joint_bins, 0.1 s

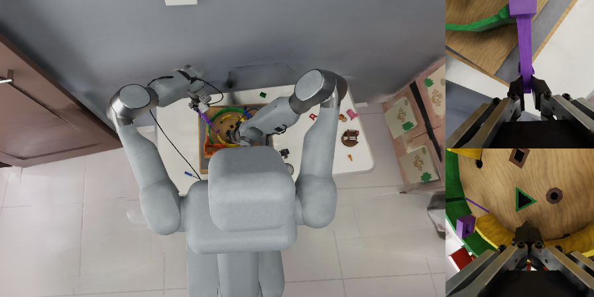R joints 47 80 -121 111 -153 17 5, 390 7 107, 18 31 -93, -46 -81 -36, 0. L joints -38 -69 103 -72 -16 -10 56, 551 152 141, 3 4 -100, -61 79 1, 10. Camera -43 50 1316, 31 -1 -95, -5 -100 0

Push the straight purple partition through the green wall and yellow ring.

128 128 128 128 128 128 128 0 129 127 128 129 128 126 128 0
